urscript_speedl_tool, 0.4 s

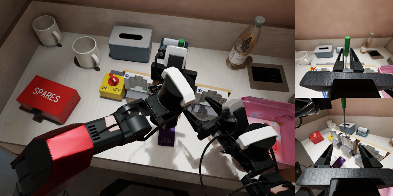R 137 514 277, -53 14 84, 85 16 51, 72. L 79 415 370, 24 6 97, 97 0 -24, 14. Camera 692, 0 86 51, 100 0 0

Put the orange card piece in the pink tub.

speedl(in_tool([-0.013, 0.014, 0.012, -0.04, 0.19, -0.31]), a=5) # right
rq_move(62) # right
speedl(in_tool([-0.002, 0.000, 0.002, 0.00, -0.01, 0.01]), a=5) # left
rq_move(255) # left
